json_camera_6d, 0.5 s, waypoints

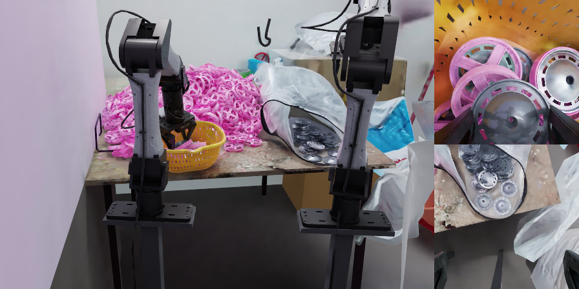R 367 -198 1132, 3 66 75, 100 3 -7, 98. L -119 -5 1296, 4 80 60, 71 -44 54, 58. Camera 554, 1 -92 -38
{"right": {"position": [0.367, -0.198, 1.132], "rotation": [0.068, -0.751, 0.657, 0.997, 0.030, -0.069], "gripper": 0.098}, "left": {"position": [-0.119, -0.005, 1.296], "rotation": [-0.701, -0.404, 0.588, 0.712, -0.444, 0.544], "gripper": 0.058}}

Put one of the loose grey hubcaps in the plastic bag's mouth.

{"right": {"position": [0.367, -0.198, 1.132], "rotation": [0.068, -0.751, 0.657, 0.997, 0.030, -0.069], "gripper": 0.098}, "left": {"position": [-0.117, -0.079, 1.262], "rotation": [-0.718, -0.434, 0.544, 0.695, -0.475, 0.539], "gripper": 0.054}}
